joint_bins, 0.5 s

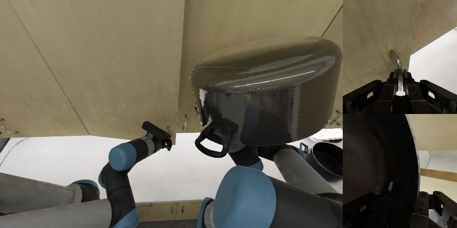R joints -206 -99 136 -287 -42 -204, 324 -96 725, 52 57 64, 41 48 -77, 17. L joints -248 -112 148 -177 -65 -19, 368 18 439, 65 -49 -58, -60 -80 0, 8. Camera -61 19 1074, 67 -3 -75, -2 -100 2

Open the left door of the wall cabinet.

128 128 128 128 128 128 0 138 118 130 132 99 150 68
